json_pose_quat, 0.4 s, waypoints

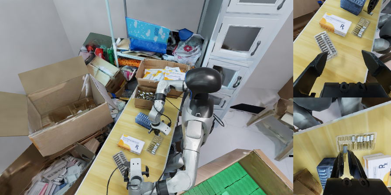R 170 41 71, -18 3 -98, 30 95 -2, 9. L 214 285 115, 24 -68 -69, -94 -35 2, 82. Camera 92 515 920, 21 -65 -74, -95 -31 0
{"right": {"position": [0.170, 0.041, 0.071], "rotation": [0.090, -0.151, -0.984, -0.003], "gripper": 0.009}, "left": {"position": [0.214, 0.285, 0.115], "rotation": [0.231, 0.759, -0.520, 0.317], "gripper": 0.082}}

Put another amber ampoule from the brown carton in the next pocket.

{"right": {"position": [0.165, 0.067, 0.030], "rotation": [0.074, -0.093, -0.993, -0.005], "gripper": 0.003}, "left": {"position": [0.214, 0.285, 0.114], "rotation": [0.231, 0.759, -0.519, 0.317]}}
